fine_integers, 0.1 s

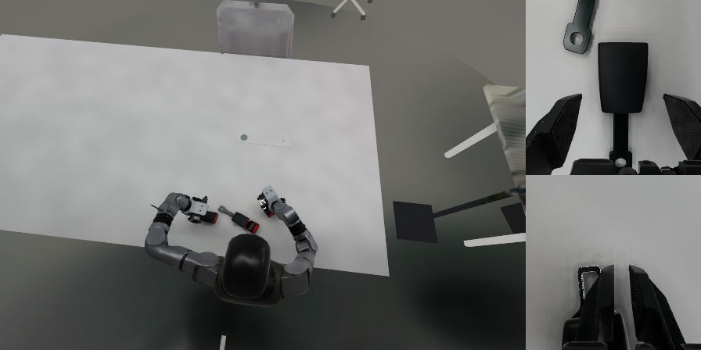R 331 -29 26, 50 38 -78, 62 -78 1, 11. L 219 247 56, -7 -42 -91, -99 14 1, 70. Camera 25 -26 1066, 38 3 -93, 10 -99 1
33072,-2859,2645,-26228,-9192,-9386,1082,21926,24726,5565,18267,-20952,3969,7007

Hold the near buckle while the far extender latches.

31078,-3067,4829,-25548,-9106,-10106,5030,21898,24713,5558,18252,-20967,3947,7032
